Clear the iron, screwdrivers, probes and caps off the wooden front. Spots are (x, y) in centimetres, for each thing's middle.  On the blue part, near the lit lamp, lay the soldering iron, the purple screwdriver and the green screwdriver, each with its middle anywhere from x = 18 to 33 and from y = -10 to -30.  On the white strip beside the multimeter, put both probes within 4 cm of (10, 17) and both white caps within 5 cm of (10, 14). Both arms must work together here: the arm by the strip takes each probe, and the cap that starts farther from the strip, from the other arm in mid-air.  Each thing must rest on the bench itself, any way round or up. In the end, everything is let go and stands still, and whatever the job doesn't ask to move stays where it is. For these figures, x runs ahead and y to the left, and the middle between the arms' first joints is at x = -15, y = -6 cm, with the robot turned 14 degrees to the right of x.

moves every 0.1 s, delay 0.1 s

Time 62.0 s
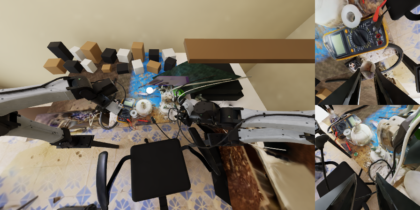C563 R525629299433566534556514582038 L427633310502599510462510408029

R462510499499487502494 L484513504496486497490
R461511501499487502494 L490518504496487497490
R462510502500487502500 L492520502496489497490
R462512503500486502495 L496522500496491498490
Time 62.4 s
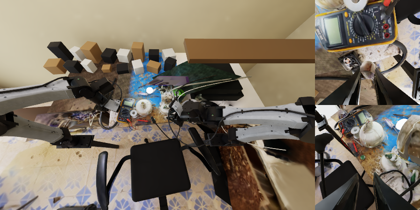C563 R512636298429567522544517588031 L421639313503600508477509403029

R461512503500486503495 L501523500496492499490
R462511504500487503500 L504523499497493499490
R463514502501487502495 L503523498497495500490
R461515503501486502495 L503522496497497500490
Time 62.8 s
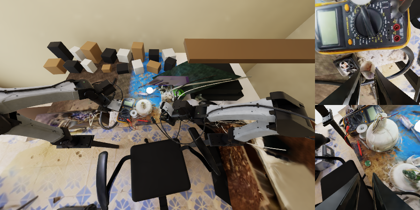C563 R502642298426567513533519592026 L422645314504600508482508402029

R463514503502487502500 L503520496497498500490
R464515503503488501500 L503519495497498501490
R466513501503489501500 L503517494
R469511501504490502500 L503516494
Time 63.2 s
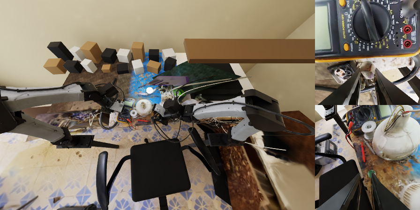C563 R492649299426567504522519596022 L423651315504600507483508402029

R474509499503491501500 L502514495498499500490
R477508499503492501500 L502512494
R480506499503493501500 L502510494
R485507499503494500500 L502509494
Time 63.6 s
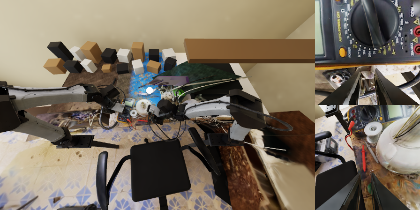C563 R484653299426567500515517597022 L423654315504600507484508402029

R487506499502495500500 L502508494
R488506498502495500500 L502507493
R492503499501497500500 L501507496499500501490
R495502500 L500506499
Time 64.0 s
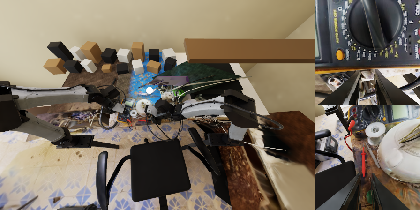C563 R482655300426567499512515598022 L423656315504600507484508402029

R497500500 L499506501500500502490
R497499501 L499505501
R496499501 L500504500
R496499500 L501502500
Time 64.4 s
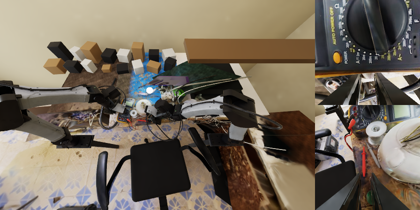C563 R482655299426567498511515598022 L423657315503600507484507402029

R496499500 L500502499
R496499501 L500502499
R496499501 L500502499
R496499501 L500502499
R496499500 L500502499
R496499500 L500502499
R496499500 L500502499
R497500501
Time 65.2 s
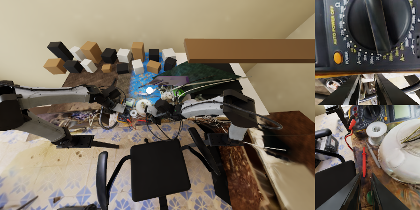C563 R482655299426567498511515598022 L423657315503600507484508402029

R497500501
R497500501
R497500500
R497500500
R497500501
R497500501
R497500500
R497500500
R497500501
R493502501501500501495
R489503500502500501495
R486506500
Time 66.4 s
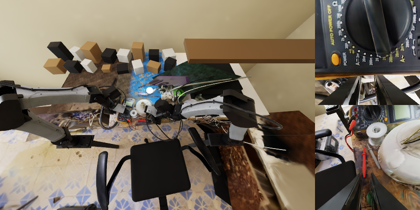C563 R481655299426567498511515598019 L423657315502600507484507402029

R484507499
R483508500
R484508501
R486507501502502501500
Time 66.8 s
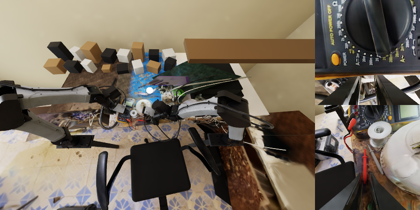C563 R477657299426567497510515598018 L423657315502600507484507402029

R489505501501502501500
R490504501
R489504502
R488505502
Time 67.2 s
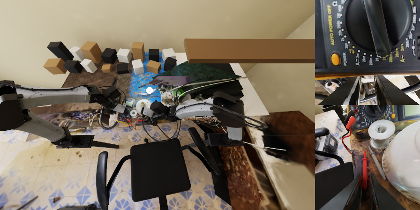C563 R475659299426567497510514599018 L423657315502600507484507402029

R490504501
R494502500
R497502498500501500500
R497502499
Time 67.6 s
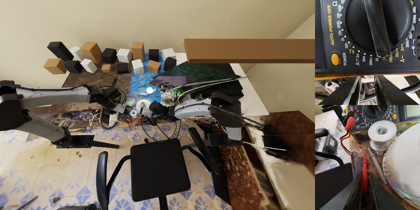C563 R474660298426567497510514599018 L423657315502600507484507402029

R497502499
R497502500
R497502500
R497502500
R497502500
R497502499
R497502500
R498502500
R499502501
R499502501
R499502501
R499502501
R499502501501501500483 L500500500500500500514
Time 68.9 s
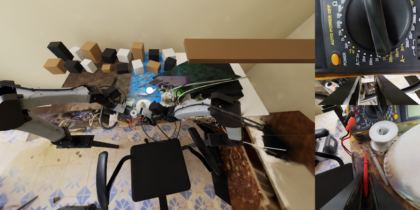C563 R473660298426567497510515598018 L423657315502600507484507402029

R499502500500500500483 L500500500500500500514
R499501500500500500495 L500500500500500499512
R499501500500500500495
R500501501500500500495
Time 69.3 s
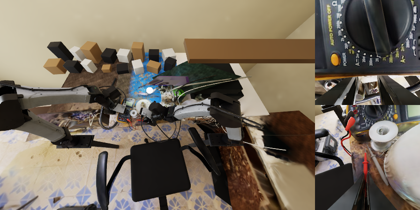C563 R473660298425567498510514598007 L423657315502600507484507402041

hold
R506497501 L503487503502500498500
R512492501 L505475505503499496500
R518487502501498500495 L505466505503499496500
R524482501501496500495 L507459506504499495500
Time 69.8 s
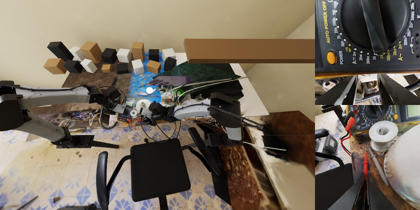C563 R474660298425567498510514598007 L422656314501600506484506401041

R524473503503489502495 L503452507503497492500
R522464507505484504495 L495450504501494490500
R515450512508482508495 L500446497499490485500
R510440511510480510495 L508444494497487480500
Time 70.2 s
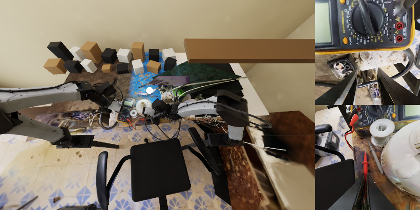C563 R479657300427568493502513599007 L420646313505600506486506401041

R504435507512480510495 L521448486494486477500
R497430505514480511495 L528452481492486477500
R487425498518482512495 L532456480491485476500
R481424492522483511495 L535456480491484476500
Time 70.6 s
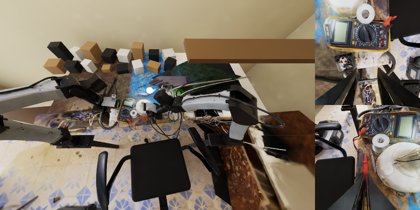C563 R481645302427567486485505599007 L424633309522597502500502400041

R476435486523485509495 L532461476489483477495
R472446481525487508495 L531465475488483478495
R471452479525489507495 L529465474487483479500
R471458481525492507495 L527468473486483480500
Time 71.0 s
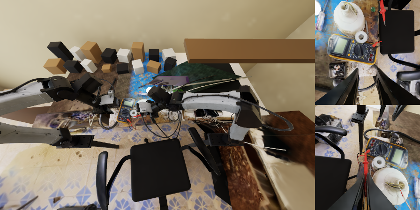C563 R472629297425565488471484594007 L433624302542591499515492402037

R474468487522494506495 L524471474486484482500
R480482491519496503495 L519475477487485484500
R486493495515498501495 L515479481488487487500
R492497499511499500495 L509485486491491492500
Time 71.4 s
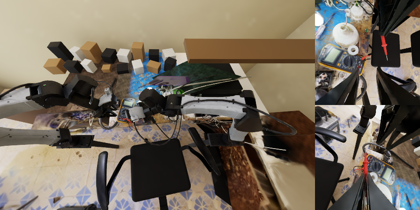C563 R463618290421561496466461586006 L442616295560580498527477407037

R497497502507500500495 L507487489493492493500
R499496504504500500495 L507487491495493493500
R500496503 L507486492496493493500
R500496502 L506487493496494494500
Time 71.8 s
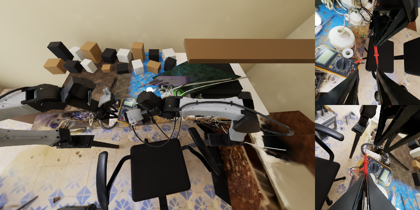C563 R462618290420561499466457584006 L445613292565576498532470410037

R501497502 L505488495497494495500
R501497502 L504489496498494495500
R501497502 L502490497499495496500
R501497502 L500494497498497497500
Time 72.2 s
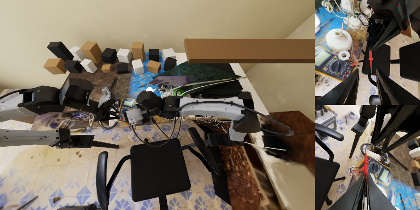C563 R461618290420561499466457584006 L447611290569573498534465413037

R501497502 L500496497498498498500
R501498501 L500497497
R501498502 L500495497
R501498502 L500495498
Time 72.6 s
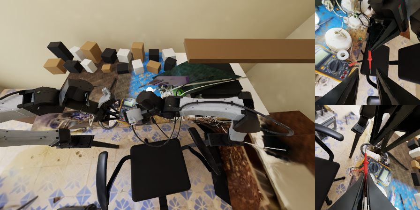C563 R461618290420561499466457584007 L448611290569572498536463414037

R501498502 L500495498
R501498502 L499495499
R501498501 L499495499
R501498501 L499494499
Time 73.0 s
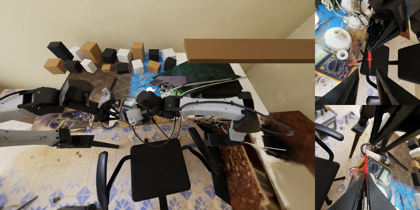C563 R462618290421561499466457583006 L448611290569572498536463415037

R500498501 L499494499
R500498502 L500494499
R500498501 L500494499
R501498501 L499494499
R501499501 L499494499
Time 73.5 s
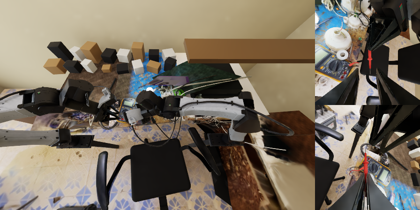C563 R461617290421561499466456583006 L448611290569572498536463415037

L500494499
L505500497
L509505495
L507507495
L505510498
R500498501 L506510500
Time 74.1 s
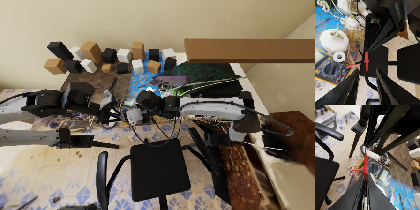C563 R462617290421561499466456583006 L450613288571571497534462414037

R500499501 L506510500
R500498501 L504509500
R500498500 L504508500
L504507500
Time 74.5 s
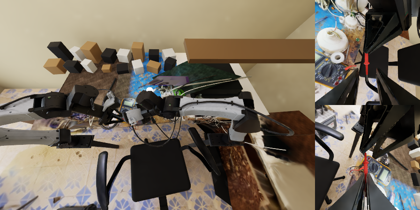C563 R462618290421561499465456583006 L452615287571571497534462414037

R500498500 L504508500
R500498500 L503507501
R500498501 L502505502
R500498500 L501503502
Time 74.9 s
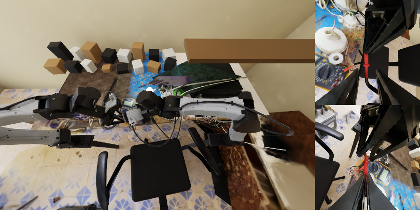C563 R462618290421561499465456583006 L453617287570571497535462414037

R500498500 L501502502
L501501502
R500498500
R500498500
hold
R500498500
hold
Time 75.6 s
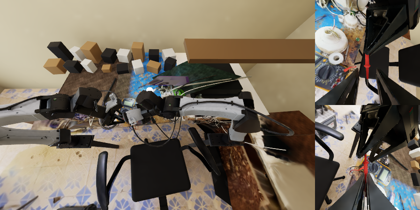C563 R462618290421561499465456583006 L453618287570571498535462414037

hold
hold
hold
hold
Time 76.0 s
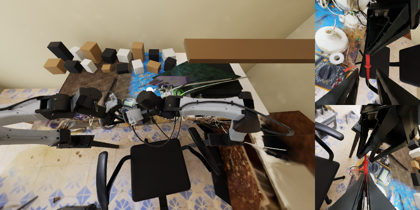C563 R462618290421561499465456583006 L453618288570572498536463414037

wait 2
L500499500500501500463
L500499500500501500463
L500499500500500500489
L500499501500500500495
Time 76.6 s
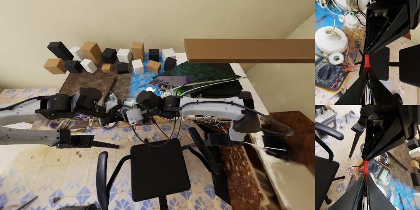C563 R462618290421561500466456583006 L454618287570571498535463414007

L500499501500500500495
L500499501500500500495
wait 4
R500499499499500501522
R500499499499500501522
R500499499499500501515
L500497500
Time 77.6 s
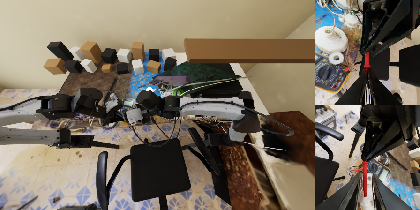C563 R462617290421561500466456583026 L454619287570572498536463414007

L500497500
L500497500
R505493498 L497496501501497499495
R510487497499499501500 L493495502502494499495
R513488496 L488498503502490501495
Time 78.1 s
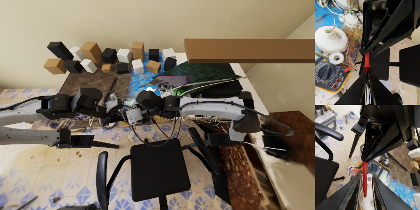C563 R461617290420560499466456583027 L453618288570572499537463415007

R515491496499500499500 L484502503501487503495
R516495496 L478512502500483506495
R517498496498501496500 L474520503500479508495
R515496497498502496500 L472520505501476508495
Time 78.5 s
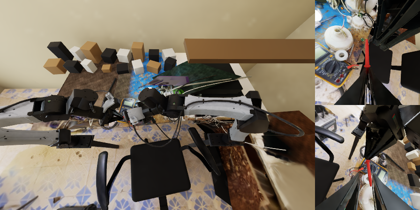C563 R464612289419559499466455583027 L449619288567574509549466420007

R513491498498503497500 L472519508501474508495
R507503502497506495500 L471517510502473507495
R501515506496508492500 L471518511502472507495
R498519508496510491500 L470518511503472507495
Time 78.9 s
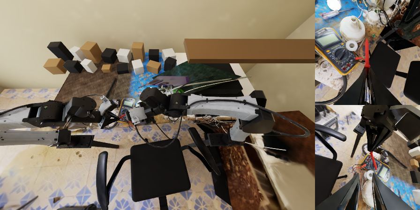C563 R467612289422563499466459585027 L443623289558578522566471431007

R494524508496511490500 L470518511503472507495
R494536508496511488500 L470518511503472508495
R494541508496511487500 L470518512504471508495
R494541508496511487500 L471518512504471507495
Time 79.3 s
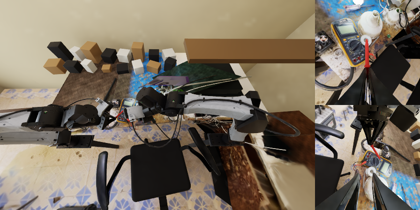C563 R466615291427569502470465589027 L436627291544582536583479449007

R494539509496512488500 L471519512504472507495
R493538509496512489496 L472517511505472506495
R494539508496512488500 L473516511505472506495
R495540509496511488500 L474516511505472505495
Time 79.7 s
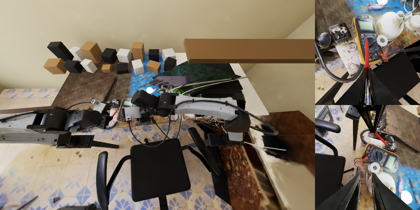C563 R464625293437577505476474594024 L427632294523585548596488474007

R496541510497511488500 L475516511505472504495
R498542511497512489500 L474518512505472504495
R500543514496512489500 L473522513505472506495
R503543515496512489500 L475528513505474505495
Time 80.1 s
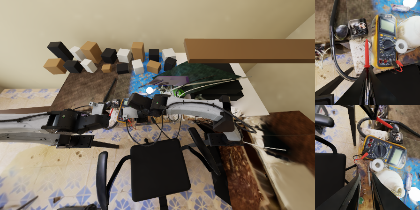C563 R463632295444583507482479596024 L422637296506585553600495497007

R505542515497511489500 L477532513505475504495
R508543515497511490500 L479534513505482503495
R510543517497511490500 L484534511504489502495
R512543517497510491495 L485529509504494503495
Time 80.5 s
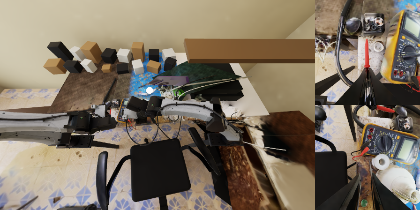C563 R463641296451587508488485598024 L418647298493584554599498516007

R513542516498509491495 L486524507503497504495
R512538513499507492500 L487518506503498504495
R513540511499506492500 L487515506503498503495
R515542510499505491500 L487513506503498503495
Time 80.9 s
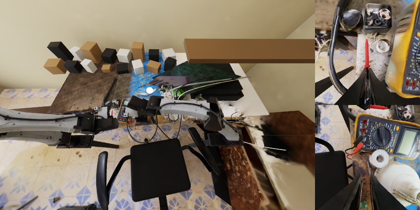C563 R464644299453588509494487599019 L418654299492584554598497519007

R516542510499505490500 L486513505502498504495
R514538510499505491500 L486511505502499504495
R511533507500504492500 L488509503502499504495
R509528505500503493500 L490508501502499505495
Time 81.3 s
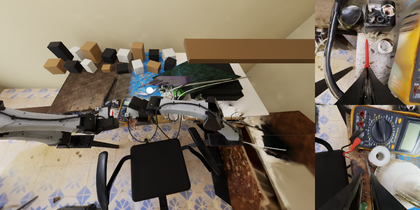C563 R465647301455589509496488599019 L417657300492584554598497520007

R507525504501502494500 L491509500501499504495
R506523503501502494500 L493507500501499503495
R506523503501502494500 L493505501
R506523503501501494500 L494504501
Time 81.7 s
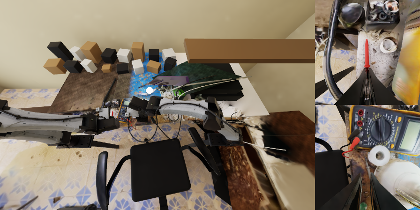C563 R466648301455589509497488599019 L417658300489584554598500520007

R506523503500501494500 L494503501
R506522503500501495500 L493503501
R505522503500501495500 L493503501
R506521503501501495500 L494503501
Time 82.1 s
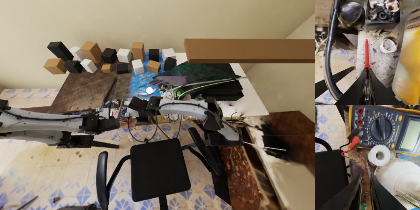C563 R466648301456589509497488599019 L417658300489584554598499520007

R506521503501501495500 L494503500
R506521503501501495500 L494503501
R506521503500501495500 L493503501
R506521503500501495500 L493503501
R506521502500501495500 L494503501
R506521503501501495500 L494503501
R506521503501501495500 L493503501
R500500500500500500500 L500500500500500500495
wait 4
R502506502501501498500 L497500502502499501495
R504510502501501497500 L494501503503499501495
R505514503501501496500 L492501503503499501495
R506516503501501496500 L492501503503499502495
R506519503501501495500 L492502502502499502495
